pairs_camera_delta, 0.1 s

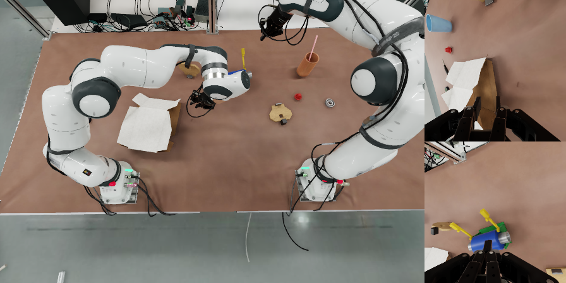R 252 -518 961, -35 23 91, 92 24 30, 1. L -91 -191 988, -62 11 78, 73 43 52, 30. Camera 1051, -1 -30 -95

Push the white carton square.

R: position x=+0 y=-1 z=+0 rotation rx=+0.4 ry=-0.3 rz=-0.2 grip=+1 | L: position x=-20 y=+28 z=-2 rotation rx=+4.1 ry=-6.9 rz=-1.4 grip=+1
